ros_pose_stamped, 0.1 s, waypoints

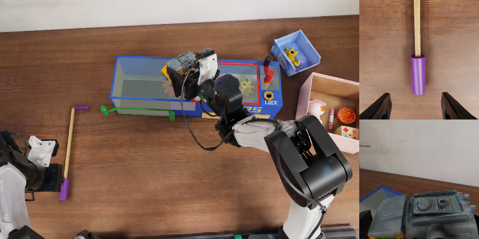R 472 2 177, 81 57 -11, 54 -81 -23, 88. L 191 365 89, 10 -1 -99, -3 -100 1, 45. Camera 28 23 885, 37 -1 -93, -5 -100 -1
right_pose: {position: {x: 0.4721, y: 0.0016, z: 0.1775}, orientation: {x: -0.731, y: -0.142, z: -0.608, w: 0.274}}
right_gripper: {position: 0.0881}
left_pose: {position: {x: 0.1906, y: 0.3650, z: 0.0886}, orientation: {x: 0.999, y: -0.014, z: 0.052, w: 0.004}}
left_gripper: {position: 0.0455}

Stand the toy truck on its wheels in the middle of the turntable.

right_pose: {position: {x: 0.4721, y: 0.0016, z: 0.1775}, orientation: {x: -0.734, y: -0.143, z: -0.607, w: 0.269}}
right_gripper: {position: 0.0996}
left_pose: {position: {x: 0.1909, y: 0.3651, z: 0.0887}, orientation: {x: 0.999, y: -0.012, z: 0.049, w: 0.004}}
left_gripper: {position: 0.0461}
